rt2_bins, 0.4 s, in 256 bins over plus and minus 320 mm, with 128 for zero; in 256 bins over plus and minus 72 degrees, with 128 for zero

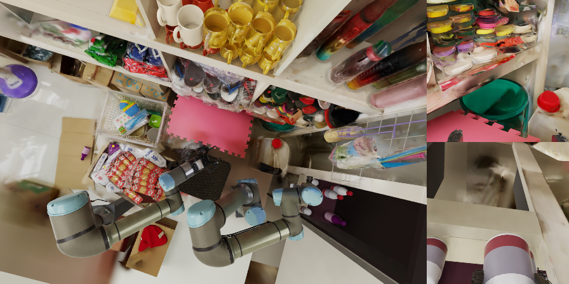R 132 -786 619, -9 -46 -88, 98 -20 1, 38. L 365 -284 658, 38 -83 -42, -91 -40 -3, 67. Camera 372 -226 1601, 6 -5 -100, -8 -100 4

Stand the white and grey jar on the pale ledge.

0 120 126 128 126 128 120 255 128 128 128 128 128 128 60
